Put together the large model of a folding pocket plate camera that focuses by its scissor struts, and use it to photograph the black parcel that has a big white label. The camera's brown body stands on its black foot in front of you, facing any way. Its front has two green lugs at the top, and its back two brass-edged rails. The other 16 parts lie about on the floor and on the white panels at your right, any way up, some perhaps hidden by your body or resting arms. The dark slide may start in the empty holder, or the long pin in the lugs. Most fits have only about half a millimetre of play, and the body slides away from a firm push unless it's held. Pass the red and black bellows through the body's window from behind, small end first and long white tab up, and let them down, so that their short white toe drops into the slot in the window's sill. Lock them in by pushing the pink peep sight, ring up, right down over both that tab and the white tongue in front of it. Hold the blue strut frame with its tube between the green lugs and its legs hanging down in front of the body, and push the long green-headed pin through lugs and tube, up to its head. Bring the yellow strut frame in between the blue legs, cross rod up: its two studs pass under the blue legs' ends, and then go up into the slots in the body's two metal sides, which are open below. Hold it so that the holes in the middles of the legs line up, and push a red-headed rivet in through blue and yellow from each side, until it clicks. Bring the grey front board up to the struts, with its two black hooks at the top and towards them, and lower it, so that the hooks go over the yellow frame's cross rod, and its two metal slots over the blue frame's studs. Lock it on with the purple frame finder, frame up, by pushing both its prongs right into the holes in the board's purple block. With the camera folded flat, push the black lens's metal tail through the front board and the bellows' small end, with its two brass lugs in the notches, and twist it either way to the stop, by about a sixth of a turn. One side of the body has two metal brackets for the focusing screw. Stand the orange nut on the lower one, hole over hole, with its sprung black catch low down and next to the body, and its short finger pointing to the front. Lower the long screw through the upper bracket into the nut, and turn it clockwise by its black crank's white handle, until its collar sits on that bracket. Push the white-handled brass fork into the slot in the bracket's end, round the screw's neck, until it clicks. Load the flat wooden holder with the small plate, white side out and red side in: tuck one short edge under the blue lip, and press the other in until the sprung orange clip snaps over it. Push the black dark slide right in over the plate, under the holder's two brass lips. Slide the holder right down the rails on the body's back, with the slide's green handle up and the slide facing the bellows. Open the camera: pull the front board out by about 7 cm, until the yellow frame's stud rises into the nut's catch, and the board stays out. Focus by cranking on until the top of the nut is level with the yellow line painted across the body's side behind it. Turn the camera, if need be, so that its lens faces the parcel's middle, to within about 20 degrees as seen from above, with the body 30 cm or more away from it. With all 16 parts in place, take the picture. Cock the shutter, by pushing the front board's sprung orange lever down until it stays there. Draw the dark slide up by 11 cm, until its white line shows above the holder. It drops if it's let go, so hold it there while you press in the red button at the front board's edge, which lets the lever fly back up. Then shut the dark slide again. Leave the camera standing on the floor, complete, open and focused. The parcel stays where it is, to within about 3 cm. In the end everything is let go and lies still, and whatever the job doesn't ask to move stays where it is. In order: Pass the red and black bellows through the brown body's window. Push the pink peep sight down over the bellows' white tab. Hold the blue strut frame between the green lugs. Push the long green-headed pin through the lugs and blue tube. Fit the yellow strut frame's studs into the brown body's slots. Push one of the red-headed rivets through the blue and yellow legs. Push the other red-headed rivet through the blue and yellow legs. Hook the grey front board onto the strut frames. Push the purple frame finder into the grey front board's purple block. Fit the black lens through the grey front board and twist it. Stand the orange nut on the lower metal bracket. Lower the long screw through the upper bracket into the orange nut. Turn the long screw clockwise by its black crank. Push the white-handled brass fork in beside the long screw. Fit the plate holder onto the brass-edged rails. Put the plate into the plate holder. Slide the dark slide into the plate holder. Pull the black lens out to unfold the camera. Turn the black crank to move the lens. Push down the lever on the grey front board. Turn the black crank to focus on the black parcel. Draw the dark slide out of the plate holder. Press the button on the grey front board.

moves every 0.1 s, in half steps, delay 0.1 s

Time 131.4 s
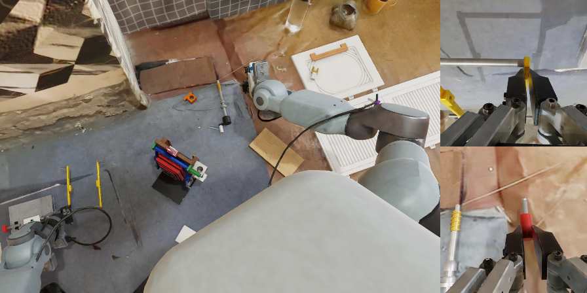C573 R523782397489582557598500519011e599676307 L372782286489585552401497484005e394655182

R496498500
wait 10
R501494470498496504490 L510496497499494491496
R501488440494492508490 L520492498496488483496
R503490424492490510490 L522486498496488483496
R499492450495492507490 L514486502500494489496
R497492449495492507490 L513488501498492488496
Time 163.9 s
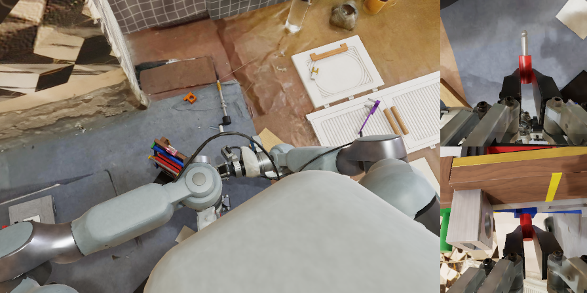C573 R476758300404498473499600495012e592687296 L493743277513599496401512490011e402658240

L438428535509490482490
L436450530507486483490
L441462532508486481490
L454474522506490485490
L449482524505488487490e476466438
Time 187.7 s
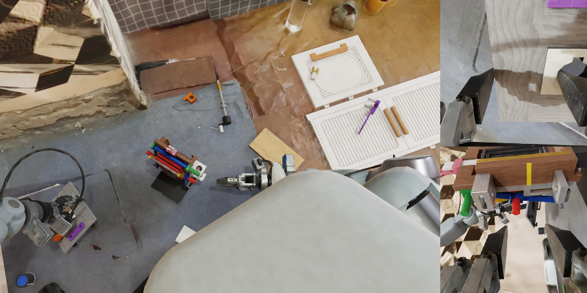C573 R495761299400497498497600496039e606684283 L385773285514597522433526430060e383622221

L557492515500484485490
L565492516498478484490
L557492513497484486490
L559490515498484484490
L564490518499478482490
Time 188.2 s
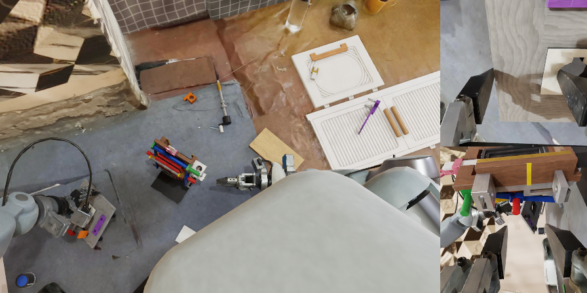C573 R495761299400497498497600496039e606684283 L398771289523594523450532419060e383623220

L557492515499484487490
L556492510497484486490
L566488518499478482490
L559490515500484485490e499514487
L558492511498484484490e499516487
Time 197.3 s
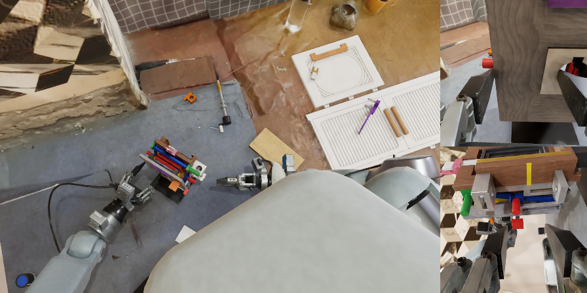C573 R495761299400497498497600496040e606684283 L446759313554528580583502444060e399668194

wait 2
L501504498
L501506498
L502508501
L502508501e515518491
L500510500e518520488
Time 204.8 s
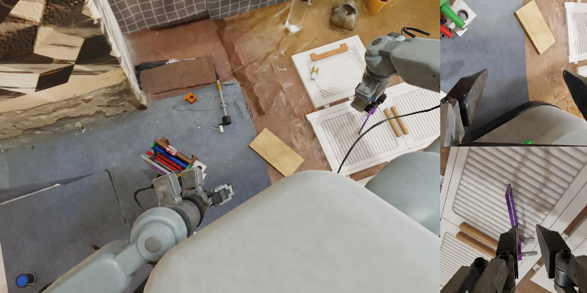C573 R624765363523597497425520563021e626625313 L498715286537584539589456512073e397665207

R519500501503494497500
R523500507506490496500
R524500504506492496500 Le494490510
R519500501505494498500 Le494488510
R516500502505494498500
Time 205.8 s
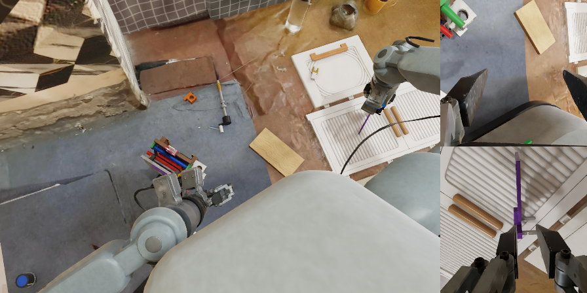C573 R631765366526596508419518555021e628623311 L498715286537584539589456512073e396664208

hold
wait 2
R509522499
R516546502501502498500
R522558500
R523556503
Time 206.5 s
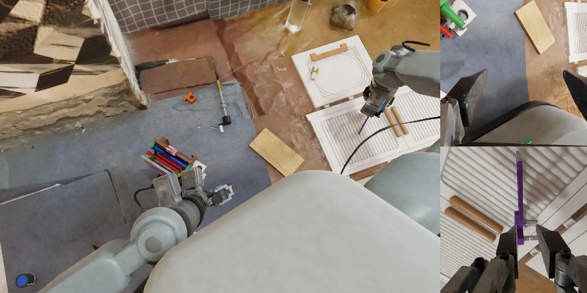C573 R632773367526596508419517555021e626626313 L498715286537584539589456512073e396664208

R523542503
R519530501
R514526502
R511526500
R506516500
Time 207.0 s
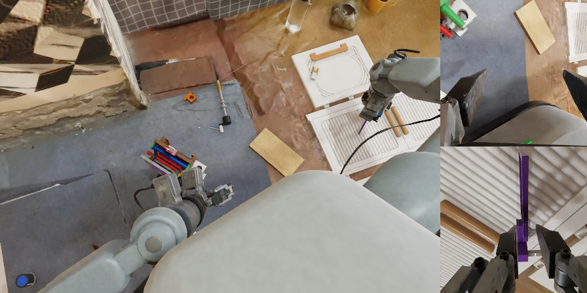C573 R636782367527596508419518556021e622632316 L498715286537584539589456512073e396664208

R506508500
R504502502498502499480
R503502499498500499480
R502500501500500500489
hold
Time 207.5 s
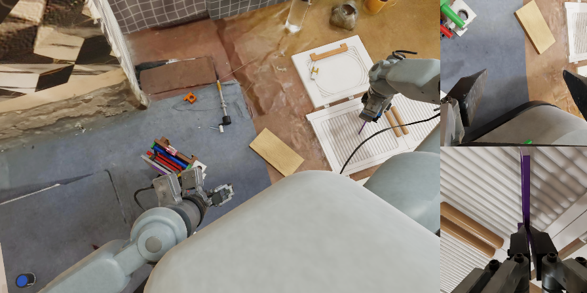C573 R636783367527596507419519556005e622633316 L498715286537584539589456512073e396664208

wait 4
R500472500
R500442500
R499414502
R490404503
R486442503
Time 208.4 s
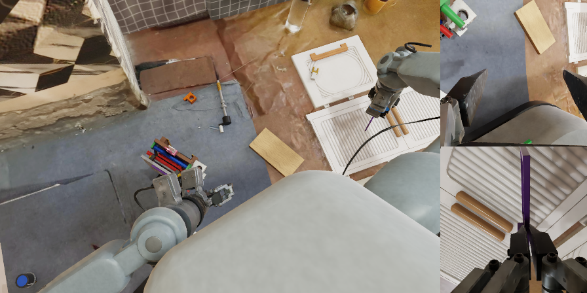C573 R638767367528596507420519556005e627626313 L498715286537584539589456512073e396664208

R486484503
R490502498
hold
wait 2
R470492488496508505496 L507518509
R445484475490516509496 L514536519
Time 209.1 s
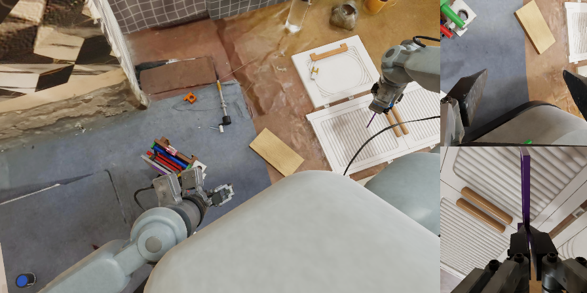C573 R636765365527596505421519558005e629622310 L498715287537584540589456512073e397665208

R436480478490518513496 L516546519
R437478479490518513496 L515548517
R440478473489518511496 L516548519
R438480477491516511496 L517546518
R438480477491518511496 L510528508
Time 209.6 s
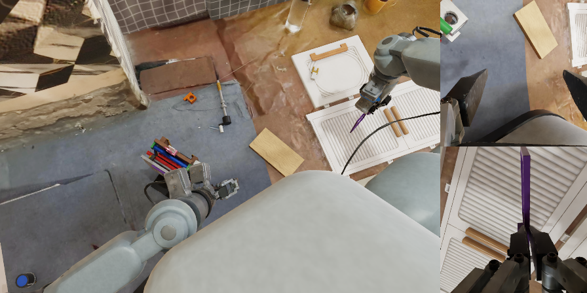C573 R619761358516598492429517569005e629621310 L502726293537584540589456512073e400669211

R439478475491520511496 L502512501
R440480478491518511496
R441480476488518513496
R439478475488518513496
R442480478491518511496
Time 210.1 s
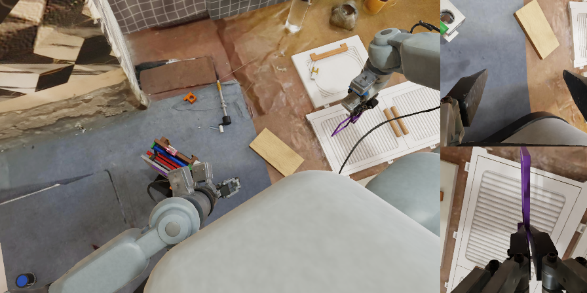C573 R604756350503598480441518579005e630620309 L502727293537584539589456512073e401670212

R441480476491518511496
R440478473489518511496
R441478476491518511496
R441480476491518511496
R440478473488518513496
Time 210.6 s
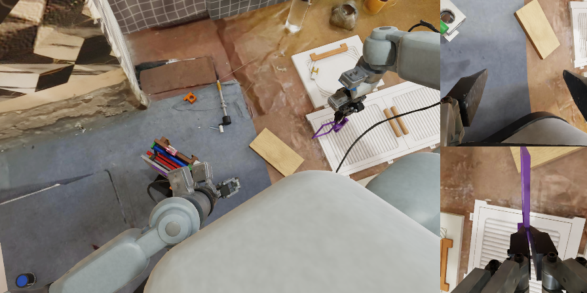C573 R589751343489595472453520586005e630619309 L502727293537584539589456512073e401670212

R442480474489516511496
R442480474489518511496
R436478472488520513496
R443480475491518511496
R444480473491516511496
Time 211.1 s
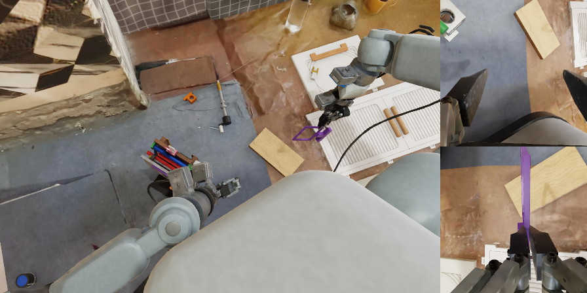C573 R573746336473590466466524591005e630619309 L502727293537584539589456512073e401670212

R439478469488518513496
R440480471489518511496
R442482472489518511496
R439480471488518513496
R445480471489516511496
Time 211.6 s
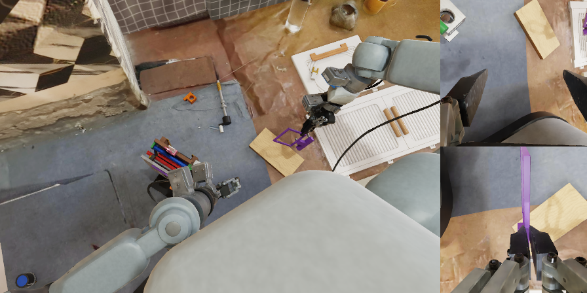C573 R557741329457583463479530593005e631618308 L502727293537584539589456512073e401670212

R446480469489518511496
R440480467488520513496
R445484467489516511496
R445482467487516510496
R440480467487520512496
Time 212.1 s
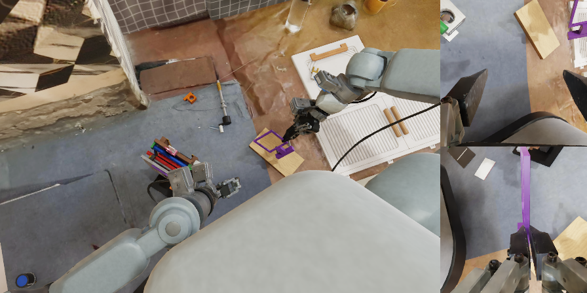C573 R542736323443574464491538592005e631618307 L502727293537584539589456512073e401670212

R445482467489518511496
R445482465489516511496
R439480464487518512496
R443482466487516512496
R442480463488516513496e502514496
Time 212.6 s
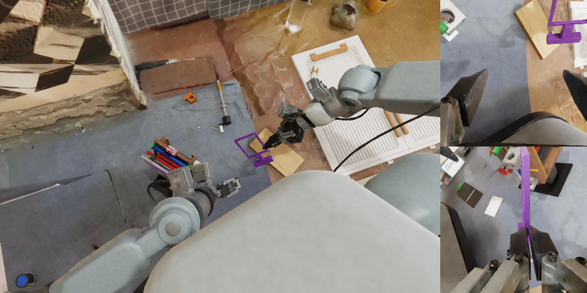C573 R526731315430564468503547588005e631619307 L502727293537584539589456512073e401670212

R440480467489518511496e502514494
R442480468489516511496
R463486479493508508496
R473490482495506507496
R469488485495510507496
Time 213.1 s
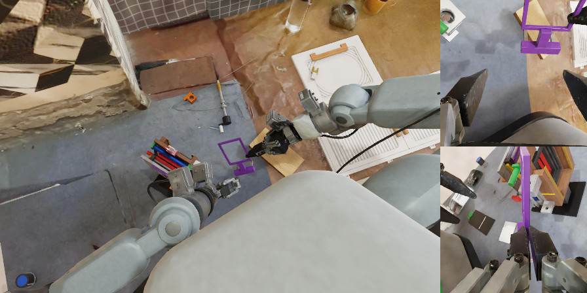C573 R515728310422557474510553584005e631621307 L502727293537584539589456512073e401670212

R470488479493508506496
R477492482494506504496
R481494488496504505496
R483494489496504505496
R485496489497504503496
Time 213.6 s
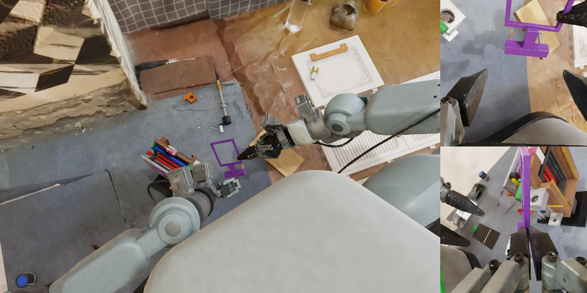C573 R509726307418552476512556582005e631622308 L502727293537584539589456512073e401670212

R485496489497504503496
R485494489497504503496
R489496491
R492496493
R496498494
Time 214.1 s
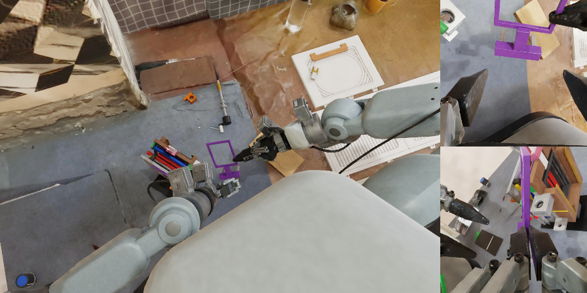C573 R507725306417551478514558581005e630623308 L502727293537584539589456512073e401671213

hold
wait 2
L503520510504506510500
L505536519508510518500
L505538513504510517500
L501530513504506512500
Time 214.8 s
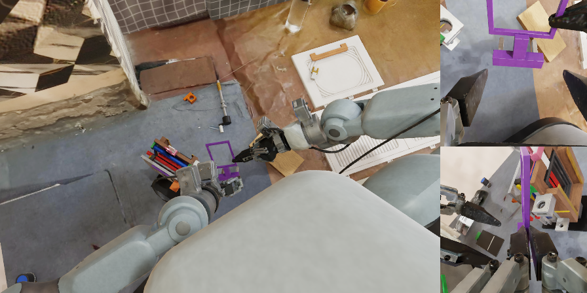C573 R507725306417551478514558580005e630624308 L503732295531586541593463506073e404673216

L499526513503504508500
L501524509501504507500
L501518507500502504500
L502514505
L500514506
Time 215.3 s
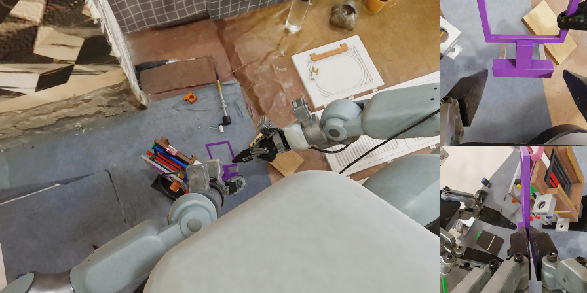C573 R506725305417551478514558580005e630624308 L504737298528586542595468503073e406675219

L502514505
L505514504
L504510502
L502508501
L500504500500500500475
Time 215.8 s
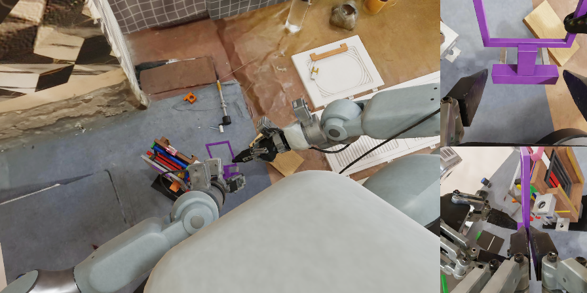C573 R506725305417551478514558580005e630624308 L504740299528586542595468503073e407675220

L500502500500500500475
L500500500500500500482
L501500498500500500489
L501500498500500500489
L501500498500500500489
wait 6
R500500500500500500516
R500500500500500500516
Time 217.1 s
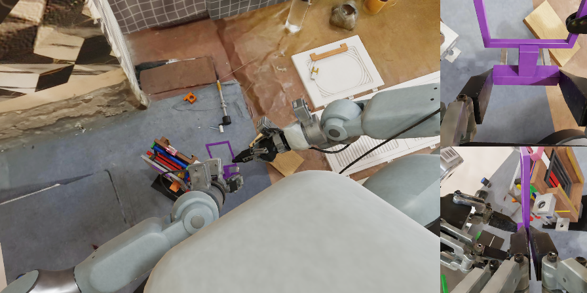C573 R507725305417551478514558580006e630624308 L504740299528586542595468503060e407676220

R499500502500500500513
hold
hold
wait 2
R523488507
R541476510
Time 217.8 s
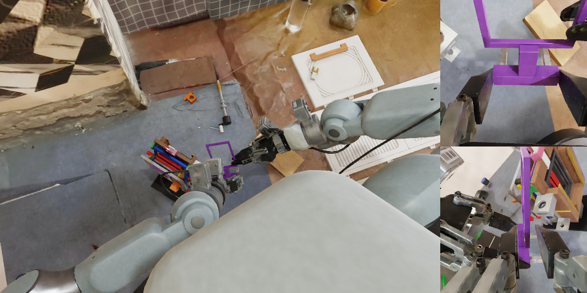C573 R508724305417550477513559580019e631622307 L504740299528586542595468503060e407676220

R534484512
R525484508
R527482507
R532484511
R525486508
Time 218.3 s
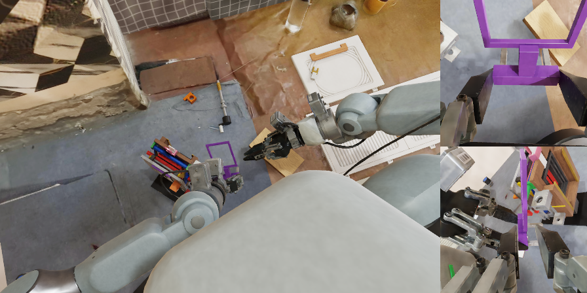C573 R516719307417550477513558580019e633615304 L504740299528586542595468503060e407676220

R519488508
R515490506
R513492505
R513492505
R513492505
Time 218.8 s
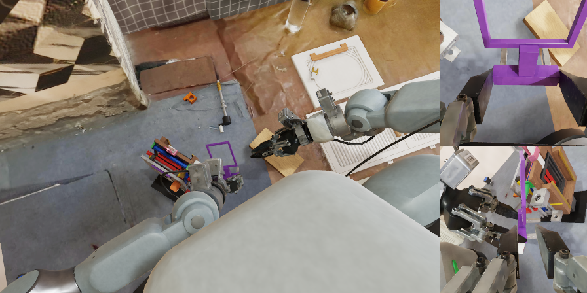C573 R520717308417550477513558580019e634611302 L504740299528586542595468503060e407676220

R513492505
R509494504
R503498503
hold
hold
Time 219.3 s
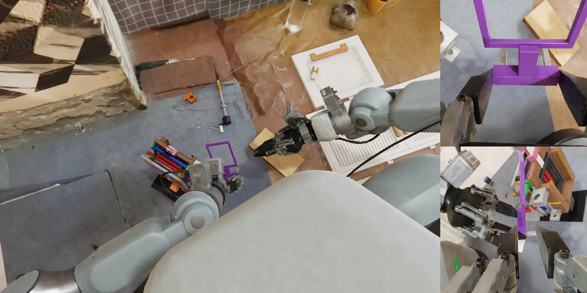C573 R521716309417551477514558580019e635610302 L504740299528586542595468503060e404672217

L462476497510508502490
L426454496519516506490
L407442494523518507490
L414438493524518505490
L411440492524518505490
L413442490524518505490
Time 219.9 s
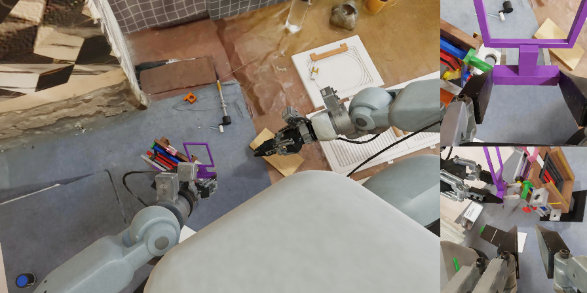C573 R521716309417551477513558580019e635610302 L483727298532578554595474481060e392655200

L411442492524518505490
L411442492522518505490
L417452496519514506490
L427460498519510506490
L441470497516508504490
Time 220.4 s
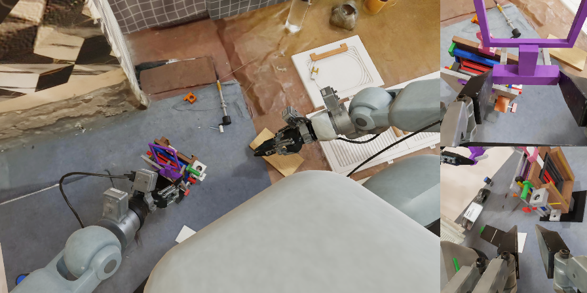C573 R521716309417551477513558580019e635610302 L464713296539568563591483462060e388632177

L438486498516510504490
L435492500517514505490
L436522498515510506490
L449540498514508503490
L471564492510508502490
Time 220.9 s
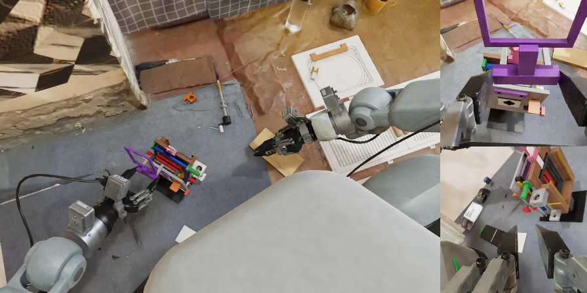C573 R521716309417551477513558580019e635610302 L451713297544559568587493450060e389626169

L478578495507506503490
L490568494
L492566494502502501490
L496570498506504502490
L495576496504504502490
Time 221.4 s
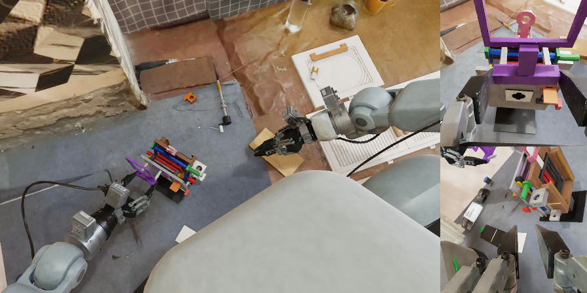C573 R521716309417551477514558580019e635610302 L449729297546555570584498446060e389632173

L493552495e505532509
L493542495500502500490e505528504
L498536499502502501490
L496538498
L496532498502500501490
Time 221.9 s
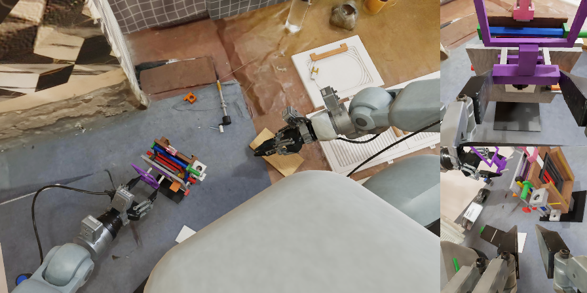C573 R521716309417551477514558580019e635610302 L448739296547554570583499444060e389639177

L496526498
L497524497500502500490
L499520497
L499520497502502501490
L501518498
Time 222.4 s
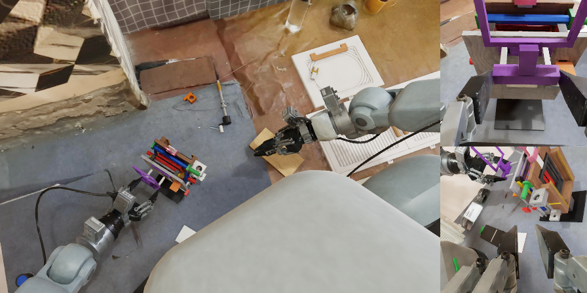C573 R521716309417551477514558580019e635610302 L448744297548552570582501443060e389642179

L497518497
L499512497
L499508497
L501504498
hold
